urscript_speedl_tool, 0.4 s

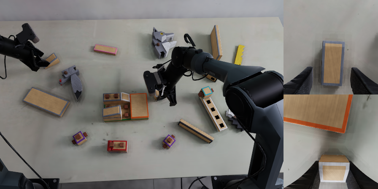R 81 696 344, -25 97 -7, -26 0 96, 31. L -374 672 480, 40 86 30, 58 1 -81, 51. Camera 717, 2 90 44, 100 -2 0

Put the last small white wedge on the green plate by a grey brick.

speedl(in_tool([0.065, -0.006, -0.117, -0.04, 0.01, 0.02]), a=5) # right
rq_move(255) # right
speedl(in_tool([0.000, 0.000, 0.000, 0.00, 0.00, 0.00]), a=5) # left
rq_move(123) # left
